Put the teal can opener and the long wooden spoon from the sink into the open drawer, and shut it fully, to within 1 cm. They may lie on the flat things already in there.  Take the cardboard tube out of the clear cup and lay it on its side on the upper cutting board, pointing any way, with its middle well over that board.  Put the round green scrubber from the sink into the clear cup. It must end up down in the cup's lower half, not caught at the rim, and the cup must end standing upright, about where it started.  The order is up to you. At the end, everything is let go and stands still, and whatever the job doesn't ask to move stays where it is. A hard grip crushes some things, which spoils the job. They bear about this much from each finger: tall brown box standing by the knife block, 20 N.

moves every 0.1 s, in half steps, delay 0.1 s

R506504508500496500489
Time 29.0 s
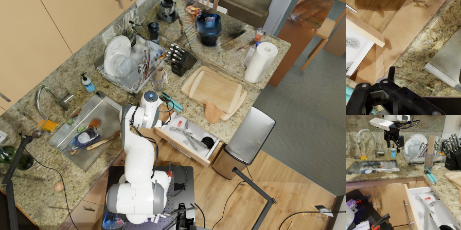C563 R456809396479597512402480494089e467718271

R513510518499494498489
R525520536499486496492
R538526554500480493500
R553536578499474491500
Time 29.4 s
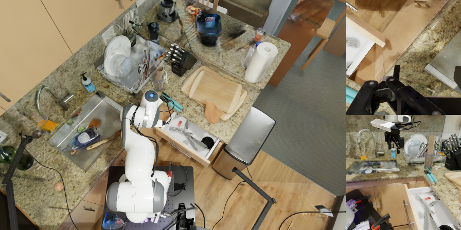C563 R458811397479597512402480491078e467717274

R565542596497468490500
R576554618497460485500
R585564634496454483500
R591570646496450481500
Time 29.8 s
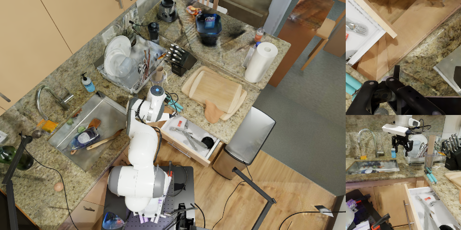C563 R466817408482598509404484477078e467714289

R596576653496448481500
R598576656496448481500
R600574655495448479500
R591568646495452482500
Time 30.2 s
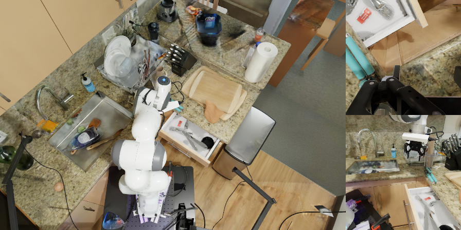C563 R480828428489599504413492452078e467715317

R585564638496456483500
R577554622497460485500
R572546608496464488500
R561534589497470490500
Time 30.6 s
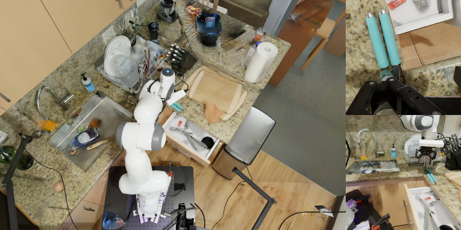C563 R490837443495600501423497437078e466721335

R551526576497476492500
R539516558497482495500
R530508542498486497500
R520502528496490498500
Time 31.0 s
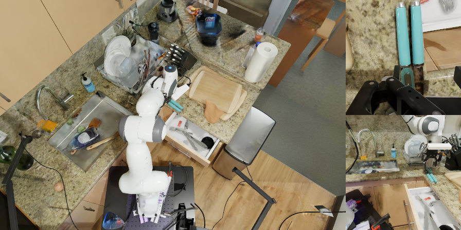C563 R496842453499600501430500429078e466728346

R512496516497494500500
R507494510
R506492508
R506492505
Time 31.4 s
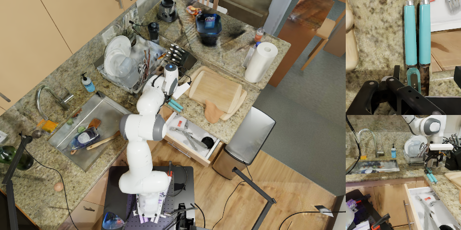C563 R497843455500600501431501427078e466729348

R506494505
R505496504
R503498505
hold
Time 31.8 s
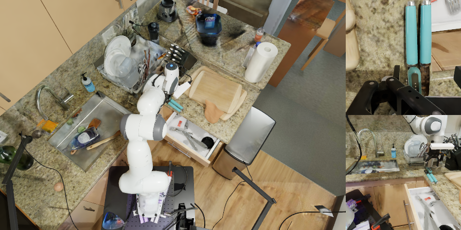C563 R498842456500600500432500427078e467730349

hold
hold
hold
hold
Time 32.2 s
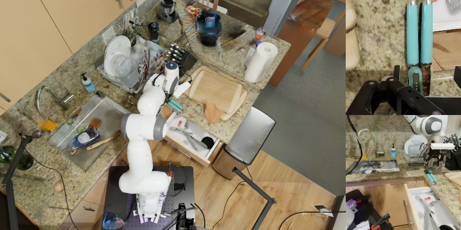C563 R498842456500600500432500426078e467730349

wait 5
R502510499500498500500
R503520500
R504544502500494500500
R505566507500492500500
R506584508503492500500
R505596511503494500500
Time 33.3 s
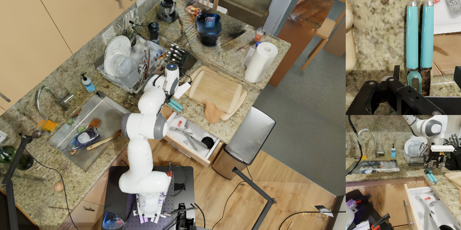C563 R499848455500600498434498425078e467733352

R501590509
R497578507
R496558505507500503500
R493542505507500503500
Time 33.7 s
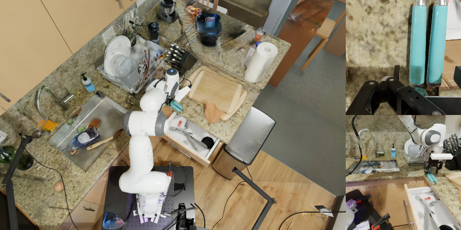C563 R500859455501600497436498424078e468737356

R493530500508500504500
R492524499508500504500
R492516499506502505500
R492512499505502504500
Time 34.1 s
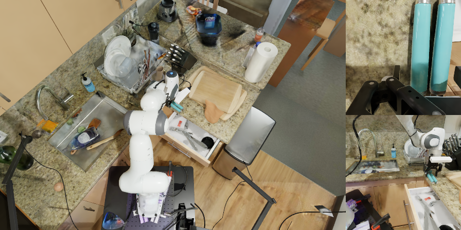C563 R500864455502600497436499423078e468738358

R493508500505502504500
R493506500505502504500
R493506500505502504500
R493506500505502504500
R494506502505500504500
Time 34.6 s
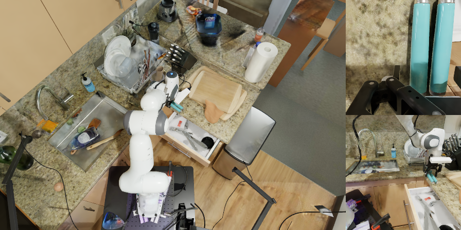C563 R499864455501600497436499424078e468738358

R496504501
R497500500
hold
R499496498
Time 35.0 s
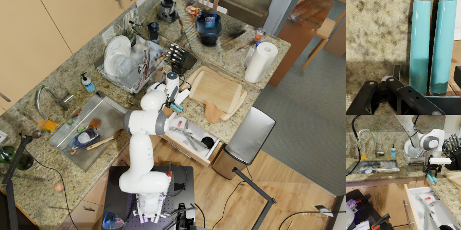C563 R499865455500600499436499424078e468738358

R499496498
R499496498
R499496498
R499496498
R499496498
R499496498
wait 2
